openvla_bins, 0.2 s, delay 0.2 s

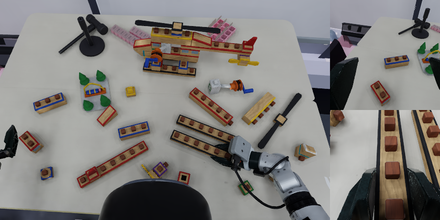R 153 128 682, -80 -8 60, 39 -82 42, 31. L -379 52 496, -22 -75 63, 97 -20 9, 82. Camera 700, 0 -42 -91

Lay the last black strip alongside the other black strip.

127 130 132 128 128 128 0 128 128 128 128 128 128 255
